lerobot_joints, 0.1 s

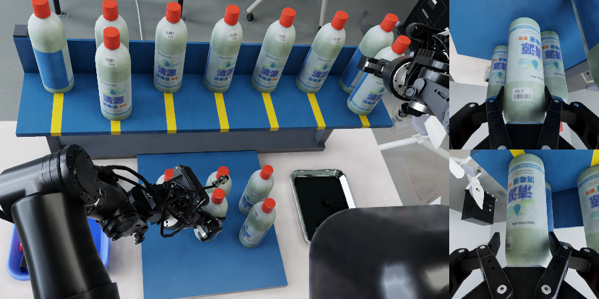R joints 144 -22 -69 74 2 15 -32, 563 -302 454, 76 -28 -59, 35 94 0, 73. L joints -104 15 52 -96 70 21 -5, 381 36 167, 32 -66 -68, 90 44 0, 58. Camera -7 193 994, 54 -20 -82, -10 -98 17
{"right_j1.pos": 143.6, "right_j2.pos": -22.1, "right_j3.pos": -68.9, "right_j4.pos": 74.0, "right_j5.pos": 2.2, "right_j6.pos": 14.8, "right_j7.pos": -31.5, "right_grip.pos": 83, "left_j1.pos": -104.3, "left_j2.pos": 15.4, "left_j3.pos": 52.3, "left_j4.pos": -96.2, "left_j5.pos": 69.5, "left_j6.pos": 20.7, "left_j7.pos": -5.5, "left_grip.pos": 67}

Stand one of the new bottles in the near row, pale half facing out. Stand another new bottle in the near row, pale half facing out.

{"right_j1.pos": 143.6, "right_j2.pos": -22.1, "right_j3.pos": -68.9, "right_j4.pos": 74.0, "right_j5.pos": 2.2, "right_j6.pos": 14.8, "right_j7.pos": -31.5, "right_grip.pos": 83, "left_j1.pos": -108.6, "left_j2.pos": 19.0, "left_j3.pos": 52.7, "left_j4.pos": -101.9, "left_j5.pos": 68.1, "left_j6.pos": 19.9, "left_j7.pos": -3.6, "left_grip.pos": 51}
